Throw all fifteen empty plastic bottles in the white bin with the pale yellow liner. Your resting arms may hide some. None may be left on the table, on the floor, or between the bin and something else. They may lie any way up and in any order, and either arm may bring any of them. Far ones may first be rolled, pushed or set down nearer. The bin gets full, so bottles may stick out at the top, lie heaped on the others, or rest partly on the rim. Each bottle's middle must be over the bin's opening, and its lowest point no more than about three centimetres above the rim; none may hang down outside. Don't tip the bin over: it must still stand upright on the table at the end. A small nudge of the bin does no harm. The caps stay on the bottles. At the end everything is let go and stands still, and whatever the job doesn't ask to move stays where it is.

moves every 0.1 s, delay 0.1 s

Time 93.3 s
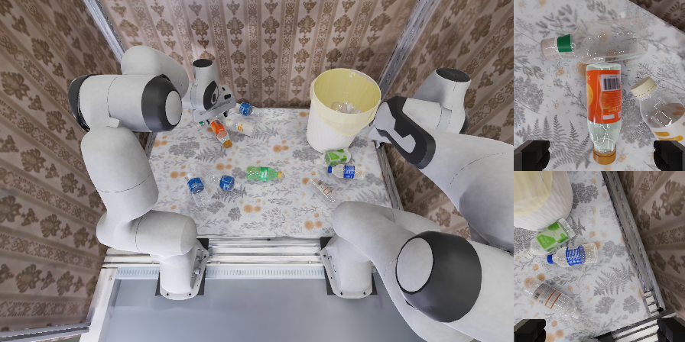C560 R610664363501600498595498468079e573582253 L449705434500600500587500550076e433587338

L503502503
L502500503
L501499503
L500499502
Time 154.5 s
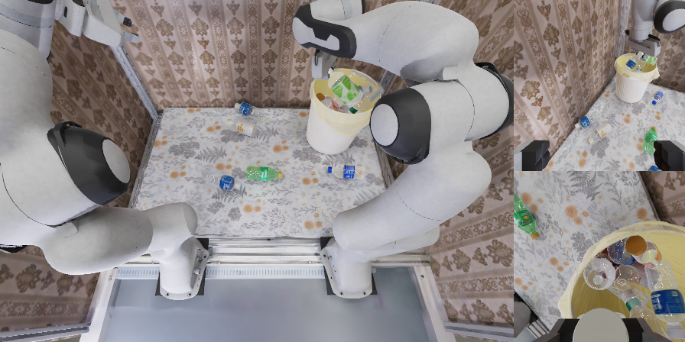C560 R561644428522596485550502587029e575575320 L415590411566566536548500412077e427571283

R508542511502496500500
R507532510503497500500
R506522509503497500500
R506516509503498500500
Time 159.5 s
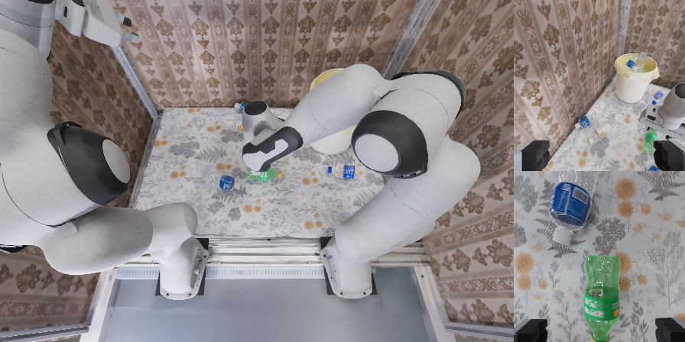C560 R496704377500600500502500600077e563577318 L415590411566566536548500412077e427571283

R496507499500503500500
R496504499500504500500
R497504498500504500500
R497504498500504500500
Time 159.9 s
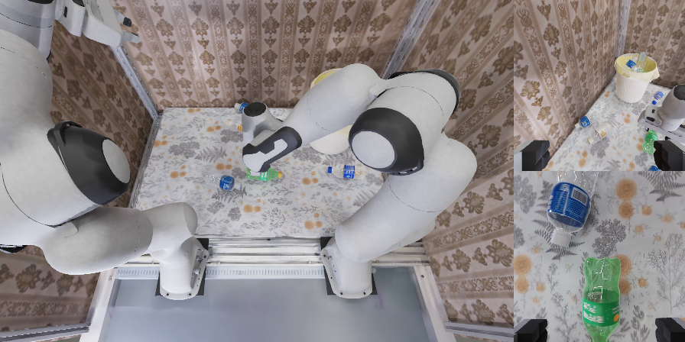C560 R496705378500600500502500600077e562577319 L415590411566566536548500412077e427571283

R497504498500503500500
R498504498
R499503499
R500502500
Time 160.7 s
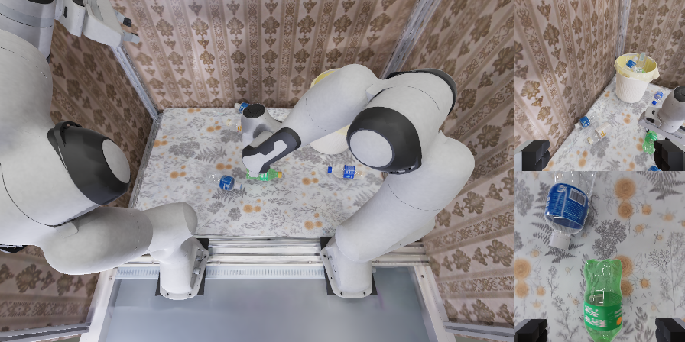C560 R495706377500600499504501600077e561578320 L415590411566566536548500412077e427571283

hold
R500509500
R501519500
R501534500500501500500
R501547499
R501555499
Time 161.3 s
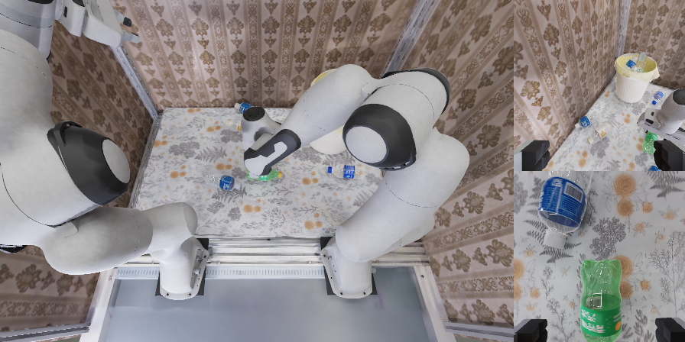C560 R495710378500600501504499600077e560580324 L415590411566566536548500412077e427571283

R500558499
R499551500
R497543501
R496531503
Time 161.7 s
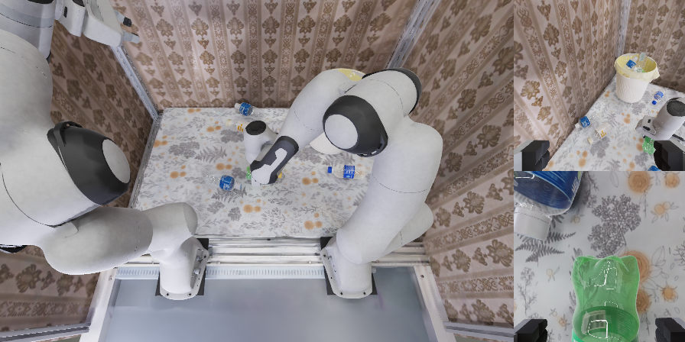C560 R496726377500600500505500600077e555586334 L415590411566566536548500412077e427571283

R496522503
R496513504
R497508503
R498503503
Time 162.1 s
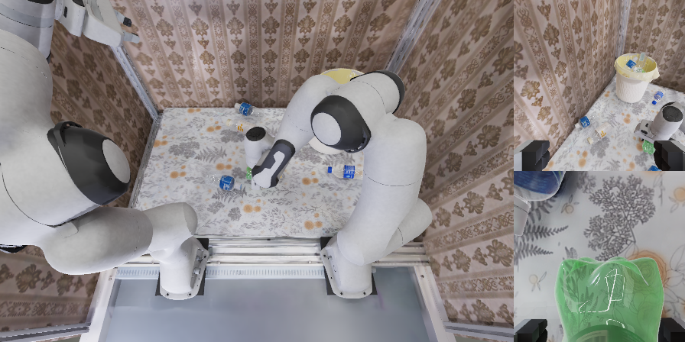C560 R496733377500600499505501600077e551591339 L415590411566566536548500412077e427571283

R498501502
R498500502500501500495
R499499502500501500495
R499500502500501500491
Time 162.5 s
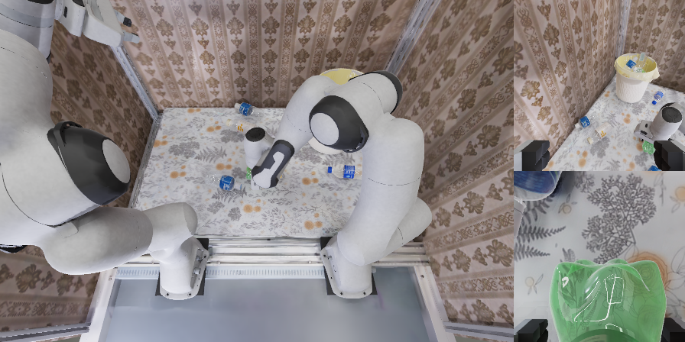C560 R495734377500600499505500600071e551592339 L415590411566566536548500412077e427571283

R499500502500501500491
R500500501500501500491
R500500501500500500491
R500500500500500500495
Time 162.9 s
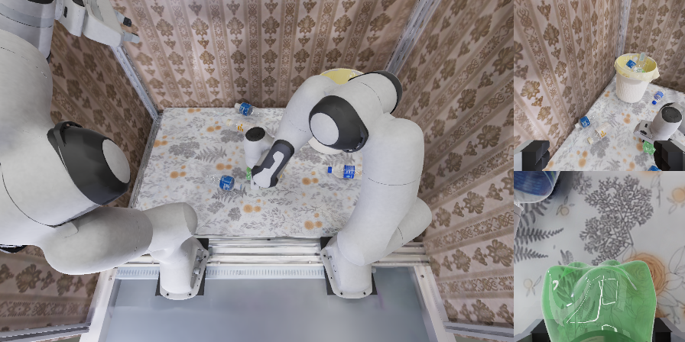C560 R495734377500600500506500600060e550592339 L415590411566566536548500412077e427571283

R500500500500500500495
R500500500500500500495
R500500500500500500506
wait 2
R500489500
R501477501
R504457502500499499500
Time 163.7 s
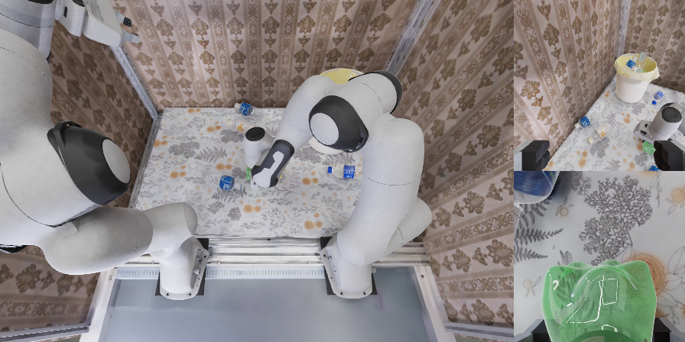C560 R495734378500600500506500600059e551591339 L415590411566566536548500412077e427571283

R507438503500498498500
R516418506500496497500
R524405509500494496500
R534400511500493495500
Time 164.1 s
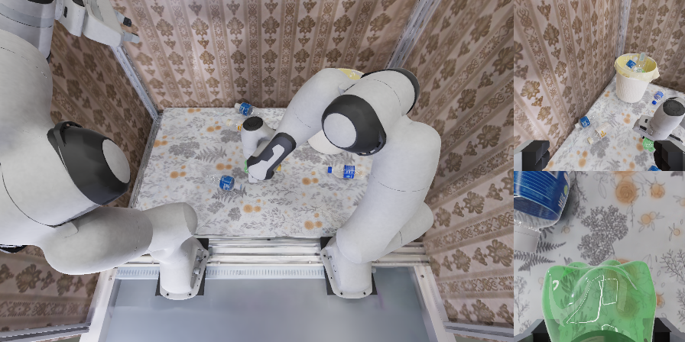C560 R494716382501600501505499600059e557584330 L415590411566566536548500412077e427571283

R541401511500492494500
R545406512499491494500
R546411514499490494500
R547415518499490494500
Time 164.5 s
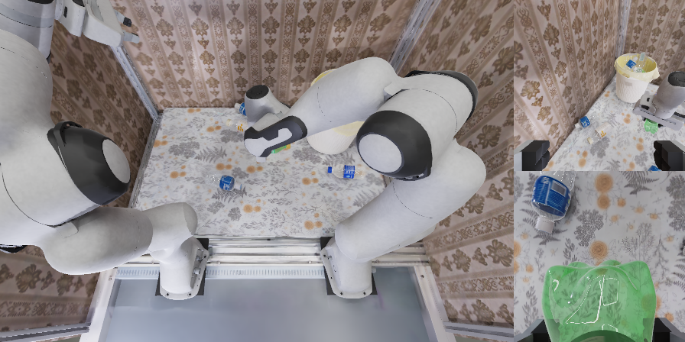C560 R503692388506600502500498600059e566575314 L415590411566566536548500412077e427571283

R548419521498490494500
R550423525498490495500
R551426527497490495500
R552430530497489495500
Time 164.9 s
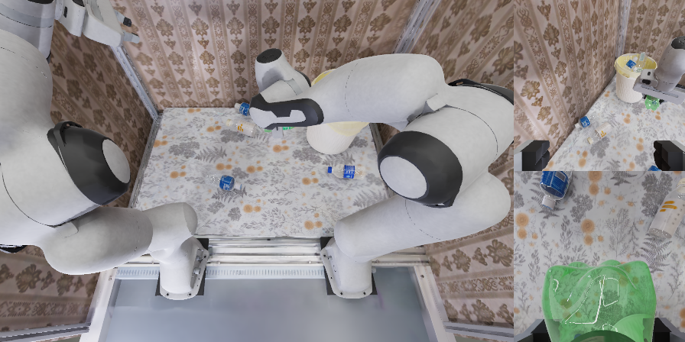C560 R516668397512599505492496600059e571572302 L415590411566566536548500412077e427571283

R554432533497489494500
R556437536498489493500
R557440539498489493500
R560448543497489494500
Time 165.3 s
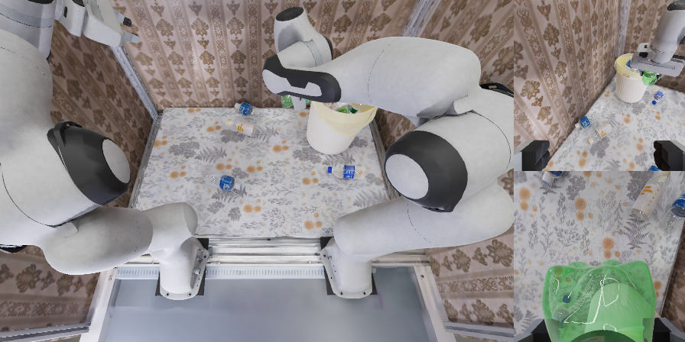C560 R532648410517598507484496599059e574572300 L415590411566566536548500412077e427571283

R561454546497490494500
R563470552496491495500
R564483557496491495500
R561508559495492496500
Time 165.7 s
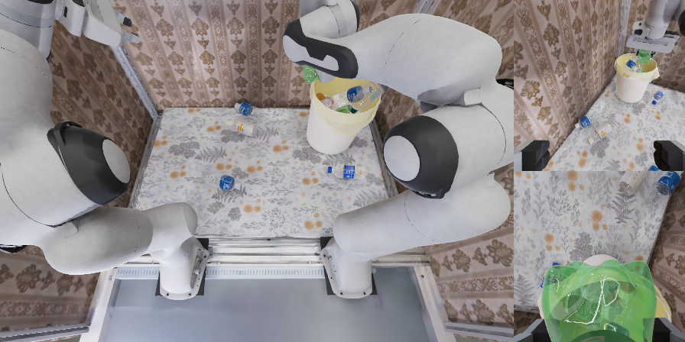C560 R552634424522597510477496597059e575572305 L415590411566566536548500412077e427571283

R558527559495493497500
R545544550496494499500
R534553542497494500500
R521551529498495500500
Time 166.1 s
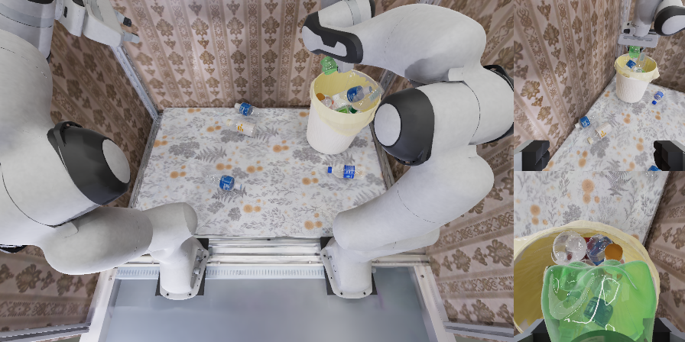C560 R569641441525596508475499597059e577575319 L415590411566566536548500412077e427571283

R512545519498495500500
R505533511499495500500
R503524505500496501500
R502514501500496501500
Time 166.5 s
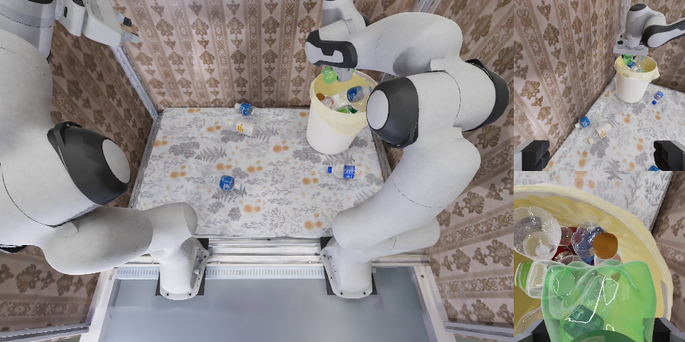C560 R573658448526596507473501596059e577579328 L415590411566566536548500412077e427571283

R502509498500497501500
R502503496500497500520
R502501496500497500520
R502500496500497500514
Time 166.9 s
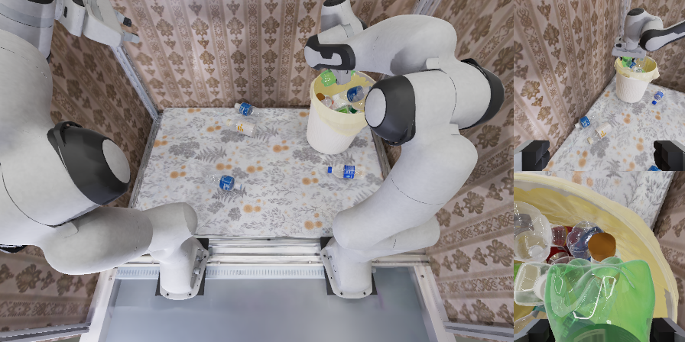C560 R573660448526596507472501596072e577580330 L415590411566566536548500412077e427571283

R501500495
R501500495
R501500495
R501499495
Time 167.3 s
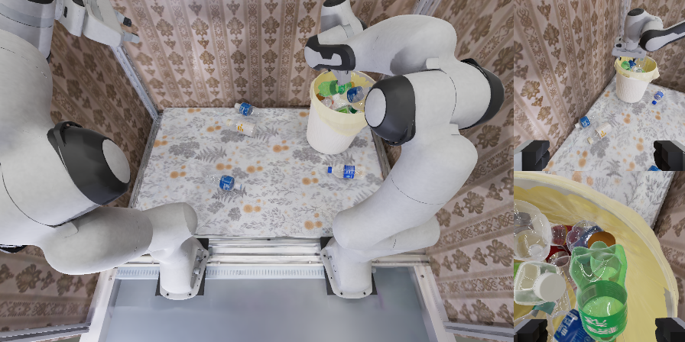C560 R573660448526596507472501596076e577580330 L415590411566566536548500412077e427571283

R501498495
R501497496
R500497496
R499497497
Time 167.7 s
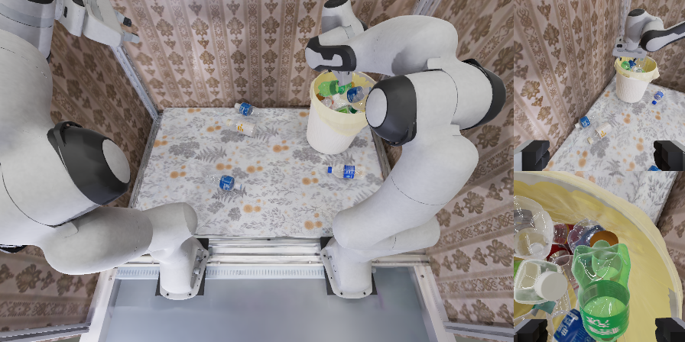C560 R574660448526596507470501595076e577579329 L415590411566566536548500412077e427571283

R499499498
hold
hold
hold
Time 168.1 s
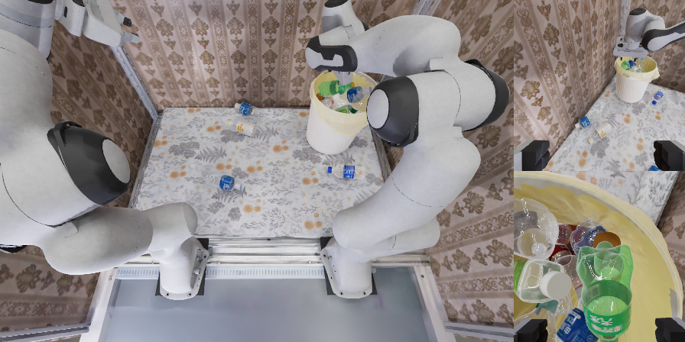C560 R574659447526596507470501595076e578579328 L415590411566566536548500412077e427571283

hold
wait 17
R497490501
R494480501
R482465500500502501500
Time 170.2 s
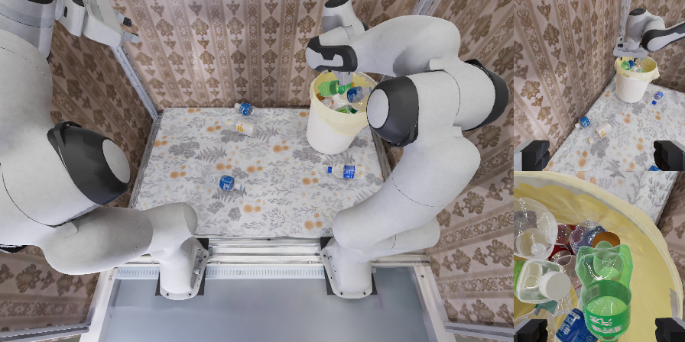C560 R574659448525596508470500595076e577579328 L415590411566566536548500412077e427571283

R470453498499504502500
R447451496499508502500
R429453496499511503500
R416471496499514503500
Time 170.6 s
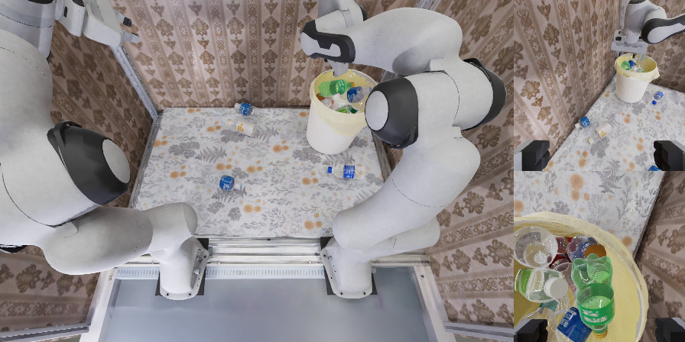C560 R562646449522597508474498597076e575579329 L415590411566566536548500412077e427571283

R410488498498516504500
R412511501498518504500
R415527503497519505500
R422542504497520505500
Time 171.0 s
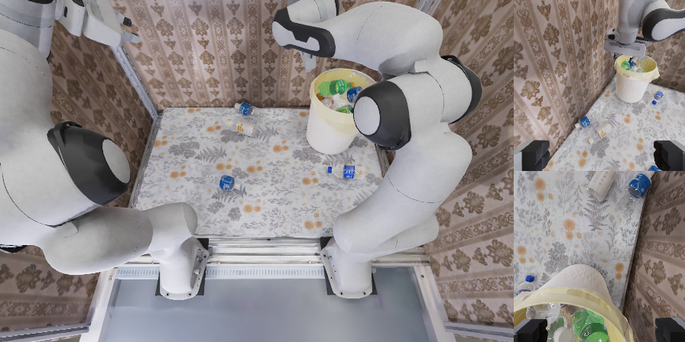C560 R534644447517598506488496599076e570582333 L415590411566566536548500412077e427571283

R426549503497521505500
R430555502498521505500
R432558503500521506500
R434561502501520506500
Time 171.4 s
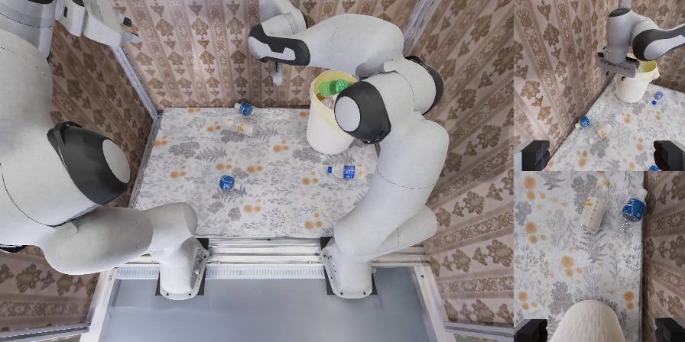C560 R515658446512599501505498600076e564588340 L415590411566566536548500412077e427571283

R436564501501520506500
R438566500500519505500
R439568500500518505500
R445564500500516504500
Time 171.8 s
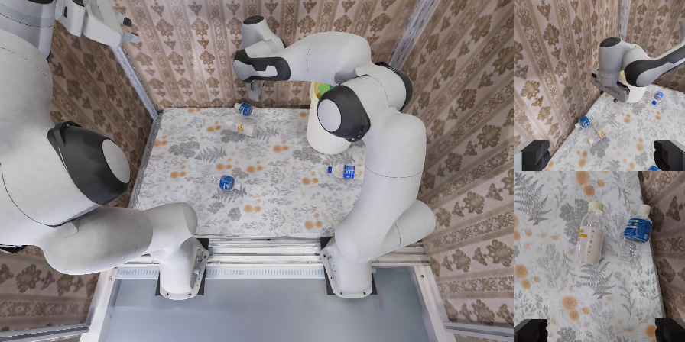C560 R496679445506600500523499597076e557596348 L415590411566566536548500412077e427571283

R450560501501514504500
R459550502501511503500
R465542502501509502500
R473531503501507501500
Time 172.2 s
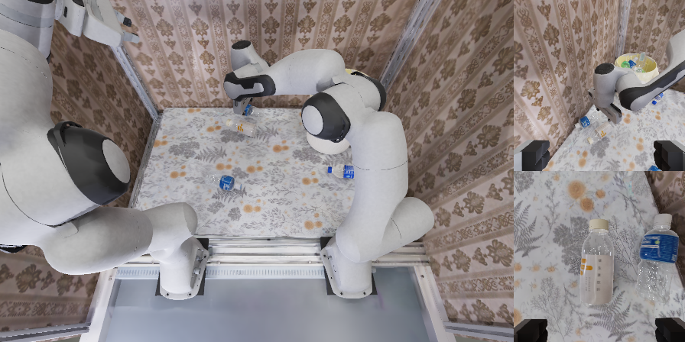C560 R483697444501600499534501594076e550606354 L415590411566566536548500412077e427571283

R478523503501505500500
R484514503501504500500
R489509503501503499500
R492504503
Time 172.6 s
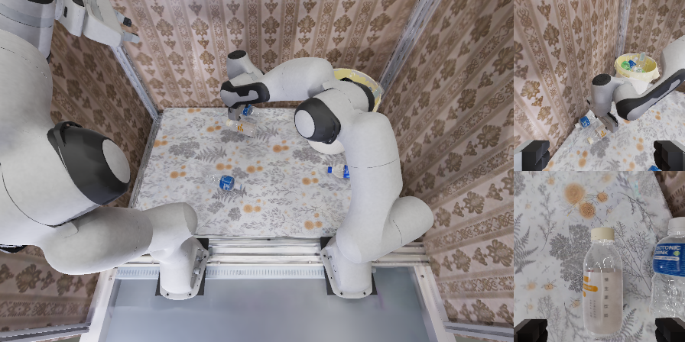C560 R477705444499600498538502593076e547611356 L415590411566566536548500412077e427571283

R494501502
R495499501
R496499500
R496499500
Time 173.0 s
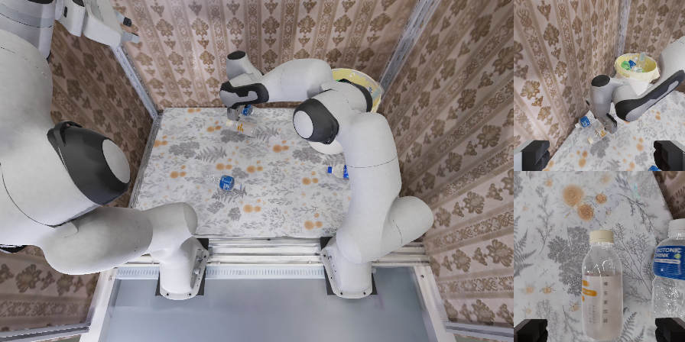C560 R477706445499600498538502592076e547613357 L415590411566566536548500412077e427571283

R496499499
R496500499
R497500499
hold
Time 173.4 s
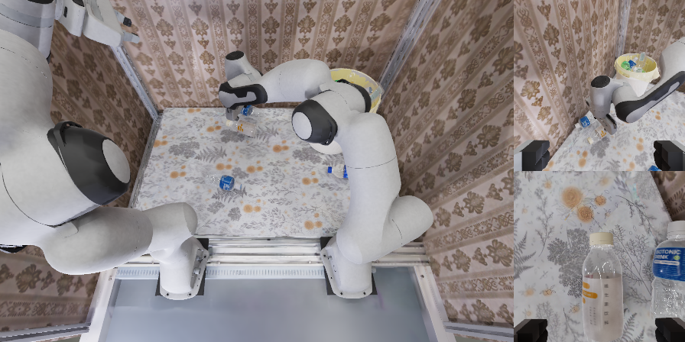C560 R476706444500600499539501592076e546613356 L415590411566566536548500412077e427571283

hold
R503500501
R503500500
hold
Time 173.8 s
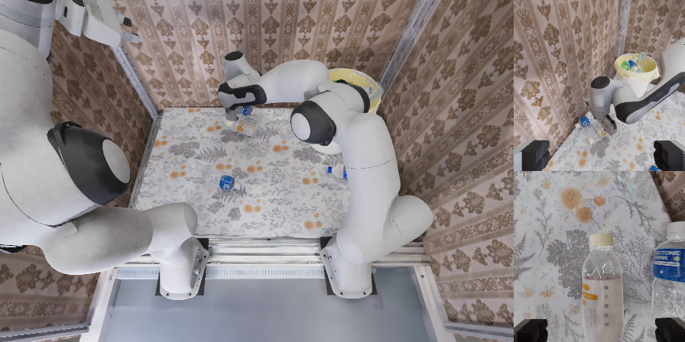C560 R475706445500600500540500592076e545613356 L415590411566566536548500412077e427571283

hold
hold
hold
R500508500
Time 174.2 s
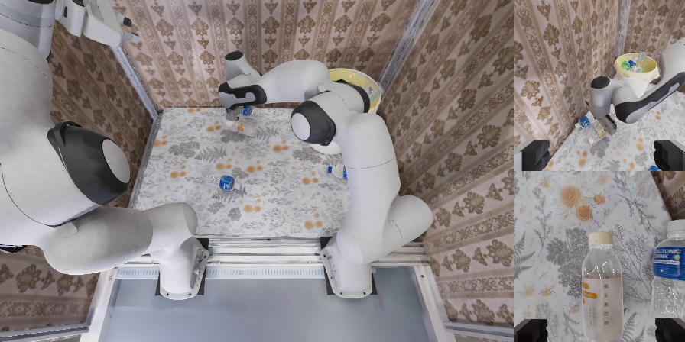C560 R476706444501600499540501592076e545614356 L415590411566566536548500412077e427571283

R499518500
R499533500
R498546502
R497553504
R497557505503499501500
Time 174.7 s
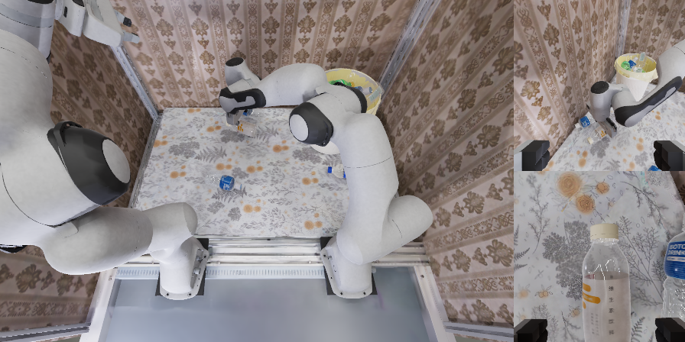C560 R476714443501600497540503592076e544617358 L415590411566566536548500412077e427571283

R497550506504499501500
R496542507504499501500
R496530507504499500500
R496521507504499500500
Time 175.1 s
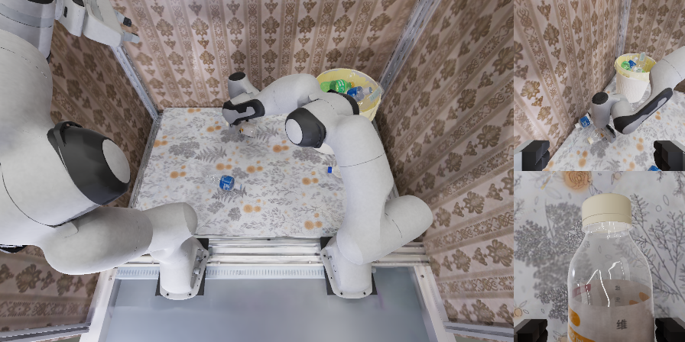C560 R476729443501600496540503592076e543625361 L415590411566566536548500412077e427571283

R496512507504499500500
R496507506504499500500
R496504506504499500500
R497502506504499500500
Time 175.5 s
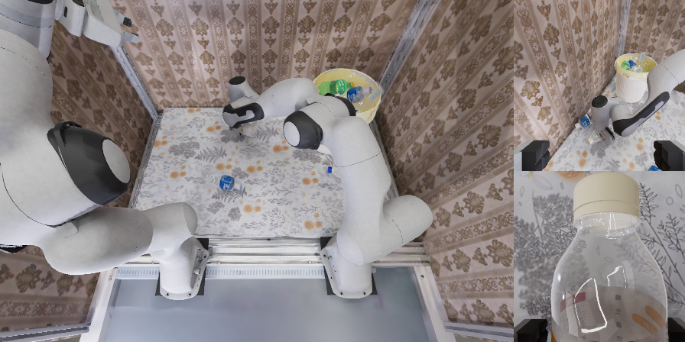C560 R476733443501600496540503592076e542628362 L415590411566566536548500412077e427571283

R498502505504499500495
R498502505504499500495
R498502504504499500491
R498502503503500500491
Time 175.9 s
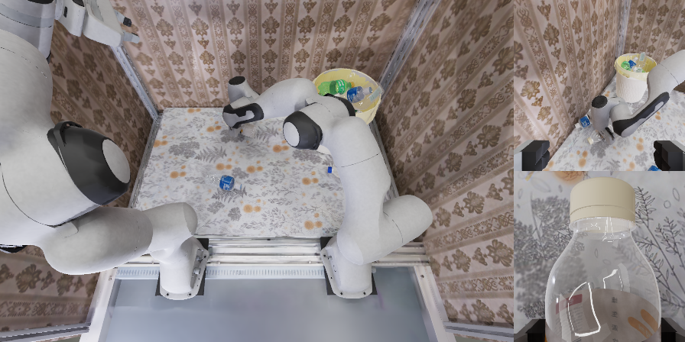C560 R476734444501600498539502592066e542628362 L415590411566566536548500412077e427571283

R499502501502500500491
R500501501501500500491
R500501500500500500491
R501501500500500500495
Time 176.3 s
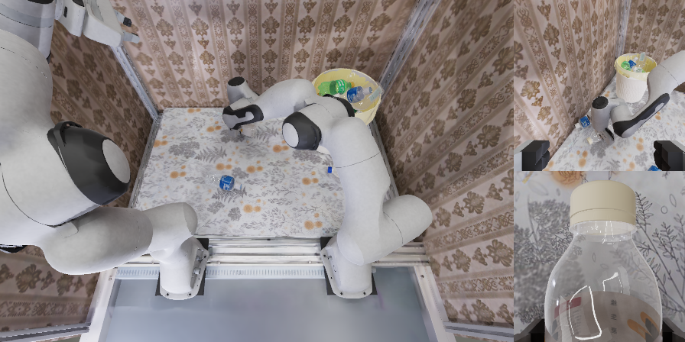C560 R475734445501600500539500592061e541628361 L415590411566566536548500412077e427571283

R501501500500500500495
R501501500500500500495
R501501500500500500506
hold
hold
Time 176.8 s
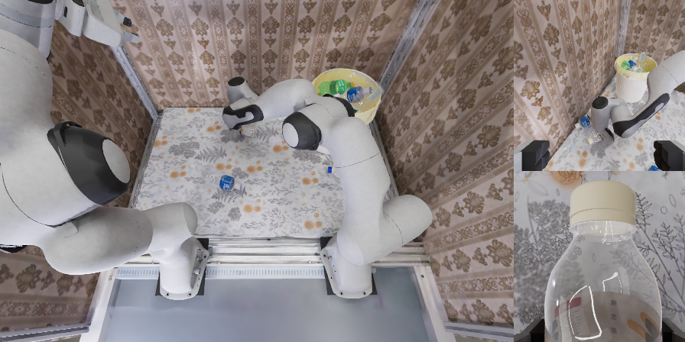C560 R475734445501600500539500592061e541628361 L415590411566566536548500412077e427571283

R502490499
R502478499500500501500
R507458497500500502500
R512438495501500503500
R523418489501499505500
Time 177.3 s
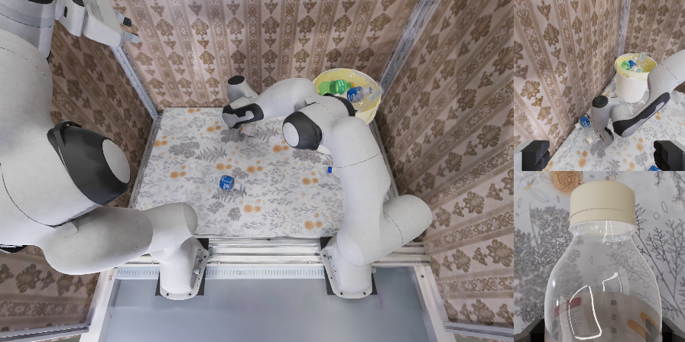C560 R475730446500600501539499592062e542626361 L415590411566566536548500412077e427571283

R532405482500499506500
R541400475499498508500
R547400469499496509500
R552405464500495509500
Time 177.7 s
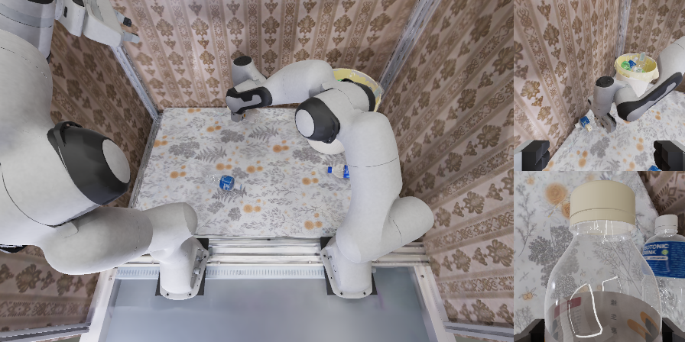C560 R481707448495600505541497591062e550610356 L415590411566566536548500412077e427571283

R555409461500495510500
R557414459501495510500
R559417459501495510500
R561421458502495510500
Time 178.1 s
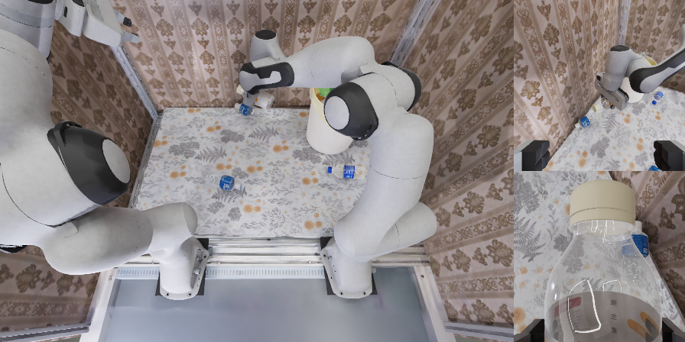C560 R498677444484598508539499592062e563590342 L415590411566566536548500412077e427571283

R561423458502495509500
R563426456502494509500
R564428455502494508500
R566432455502494508500
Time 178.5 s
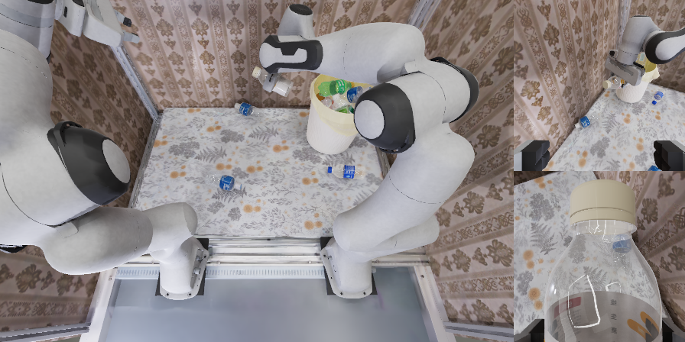C560 R514657440475596511538499592062e571579327 L415590411566566536548500412077e427571283

R568435455502494508500
R572442456501495508500
R575448456501495508500
R579463457501495508500
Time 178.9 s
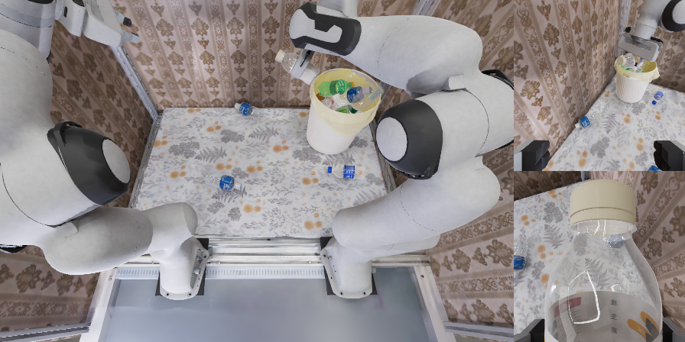C560 R538635432468594514537499593062e576573308 L415590411566566536548500412077e427571283

R580477458501494508500
R577504461501494507500
R573525464500494506500
R555545469499495505500
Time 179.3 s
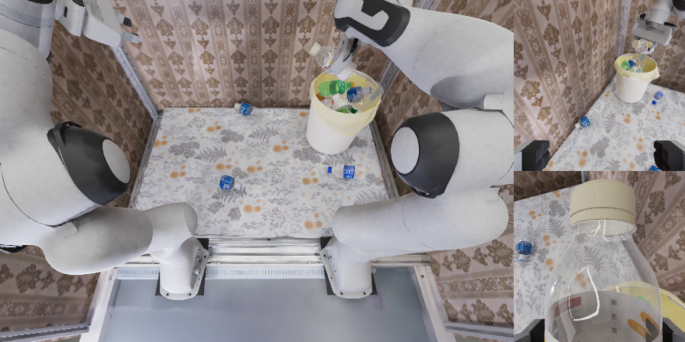C560 R563631427464592516536498593062e579571300 L415590411566566536548500412077e427571283

R539556474499495504500
R520554481500495504500
R508550486501496503500
R500539490502496503500
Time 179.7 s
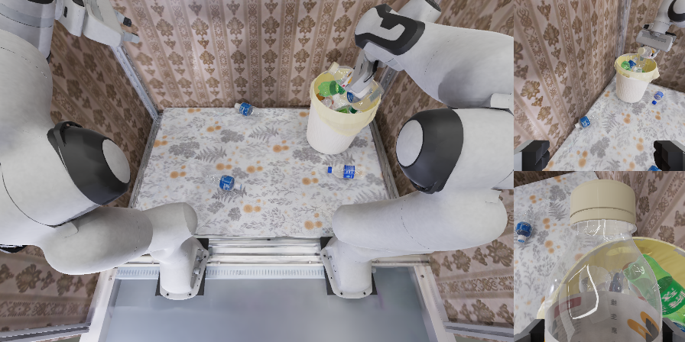C560 R578646422463592513535501594062e580571299 L415590411566566536548500412077e427571283

R497531492502497503500
R495520493502497503500
R494512493502497503500
R494505494502497503517
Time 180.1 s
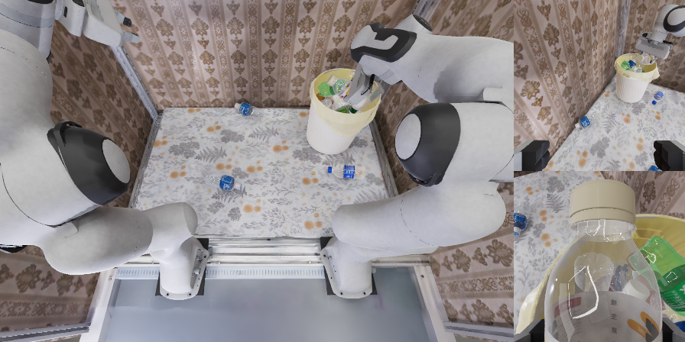C560 R579657421463592513535501594062e581571302 L415590411566566536548500412077e427571283

R493501494502497503517
R493499494502497503513
R493499494502497503500
R493499494502497503500
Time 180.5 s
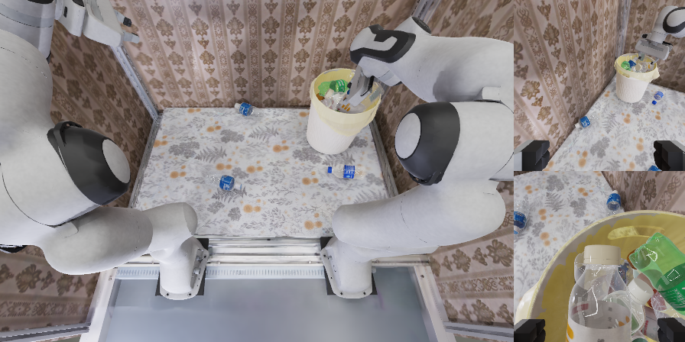C560 R579657421463592513535501594079e581572302 L415590411566566536548500412077e427571283

R493499494502497504500
R493500494502497503500
R495499494
R497498495
